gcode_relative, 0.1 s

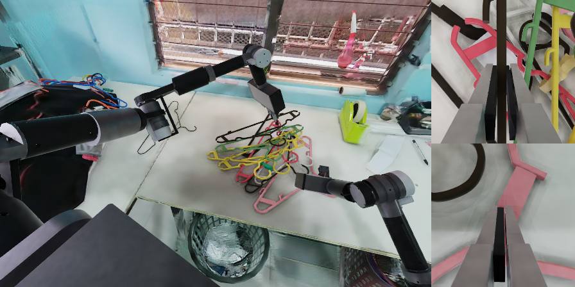R 656 -13 22, 62 23 -75, 35 -94 0, 0. L 831 212 91, 28 -34 -90, -57 -81 14, 5. Base. Head 33 44. Camera 130 44 596, 61 39 -69, 55 -84 1

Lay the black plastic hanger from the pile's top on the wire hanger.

T2 G91 G1 X-4.5 Y19.7 Z18.9 A0.3 B0.0 C0.3 S0.0
